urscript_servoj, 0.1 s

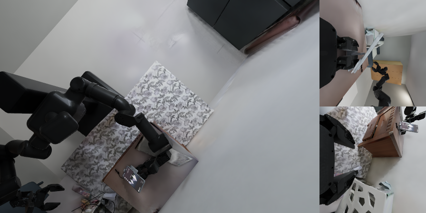R joints 49 -30 -87 -146 -50 63 53, 268 -452 434, 75 29 -59, 36 -93 1, 82. L joints 80 169 54 -34 111 -14 -88, 563 -45 518, -29 -94 -20, -96 30 0, 17. Camera 463 351 1589, -3 5 -100, 81 59 0
servoj([0.8507, -0.5215, -1.5155, -2.5433, -0.8701, 1.0954, 0.9288]) # right
rq_move(0) # right
servoj([1.3931, 2.9495, 0.9372, -0.5850, 1.9354, -0.2390, -1.5433]) # left
rq_move(202) # left

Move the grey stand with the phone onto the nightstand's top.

servoj([1.4031, 2.9613, 0.9390, -0.5360, 1.9408, -0.2277, -1.5735]) # left
rq_move(210) # left
